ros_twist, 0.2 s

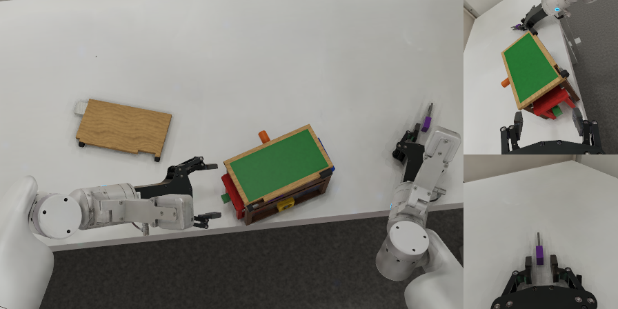R 623 -302 19, 85 -43 -30, -45 -89 0, 25. L 534 85 103, 21 -84 -50, -90 3 -43, 68. Camera 193 89 1060, 38 -5 -92, -12 -99 0

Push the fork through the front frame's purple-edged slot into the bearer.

right_twist: {linear: {x: 0.029, y: -0.015, z: -0.009}, angular: {x: 0.00, y: 0.00, z: 0.00}}
right_gripper: {position: 0.024}
left_twist: {linear: {x: 0.000, y: 0.000, z: 0.000}, angular: {x: 0.00, y: 0.00, z: 0.00}}
left_gripper: {position: 0.069}
